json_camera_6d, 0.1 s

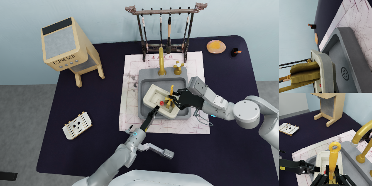R 133 9 624, -68 -22 70, 50 -84 22, 10. L 85 83 757, 55 -65 52, -4 60 80, 23. Camera 860, -16 -34 -93
{"right": {"position": [0.133, 0.009, 0.624], "rotation": [-0.535, -0.501, -0.680, 0.499, -0.837, 0.224], "gripper": 0.010}, "left": {"position": [0.085, 0.083, 0.757], "rotation": [0.833, 0.462, -0.304, -0.041, 0.600, 0.799], "gripper": 0.023}}

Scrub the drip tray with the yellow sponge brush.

{"right": {"position": [0.107, -0.008, 0.613], "rotation": [-0.538, -0.493, -0.683, 0.498, -0.840, 0.215], "gripper": 0.000}, "left": {"position": [0.085, 0.083, 0.757], "rotation": [0.833, 0.462, -0.304, -0.042, 0.601, 0.798], "gripper": 0.000}}
